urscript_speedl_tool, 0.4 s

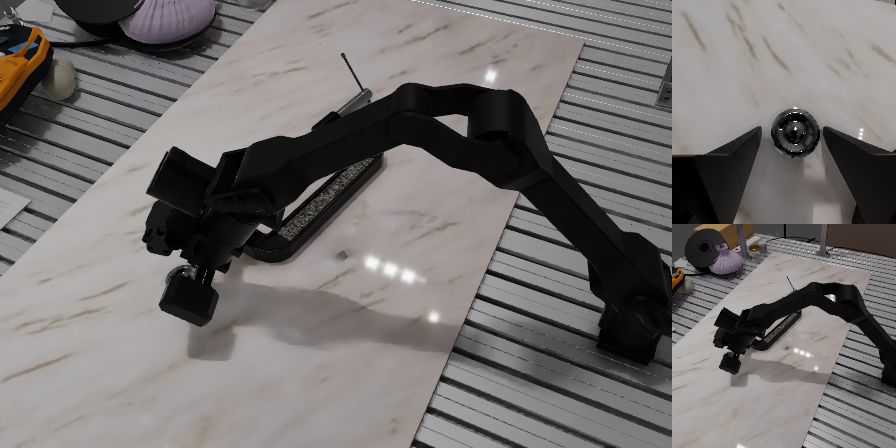R -226 723 553, -53 84 8, 15 0 99, 68. Camera 737, -3 74 67, 100 4 0

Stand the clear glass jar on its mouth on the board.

speedl(in_tool([0.015, 0.000, -0.024, 0.02, 0.12, 0.00]), a=5)
rq_move(52)
